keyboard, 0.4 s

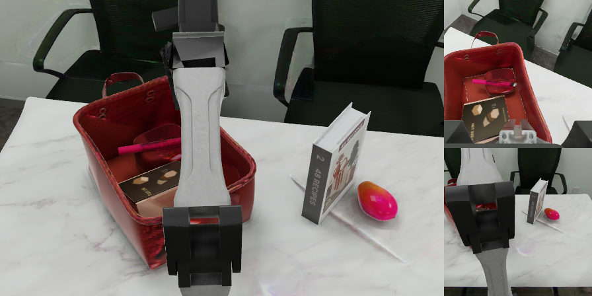R -42 646 769, -12 70 70, 96 -10 27, 37. Camera 969, 0 70 71, 100 0 0

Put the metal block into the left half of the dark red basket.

> a42 f17 w22 q4 j1 x37
